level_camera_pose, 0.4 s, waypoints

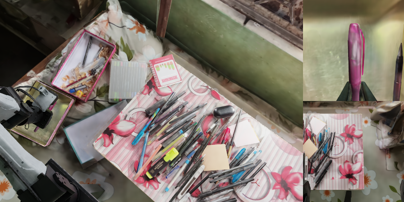R 346 356 -131, 28 89 36, 78 0 -62, 98. L -417 879 262, -2 94 34, 87 19 -46, 11. Camera 774, 0 94 34, 100 0 0
R587589217528589536578500438098 L396720315498594534587519454011

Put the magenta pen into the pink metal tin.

L395722317499593536587519454008
